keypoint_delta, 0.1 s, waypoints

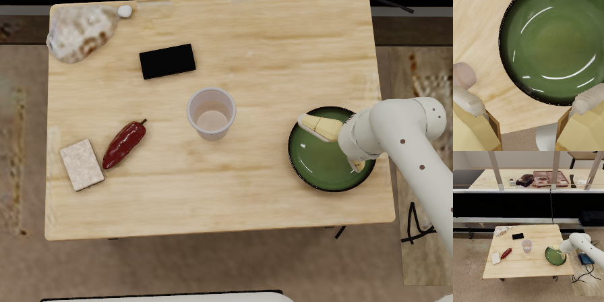R 213 1236 332, -36 93 11, 76 36 -53, 150. Camera 1355, 0 97 25, 100 0 0

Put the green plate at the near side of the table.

R609497442503487520503504533
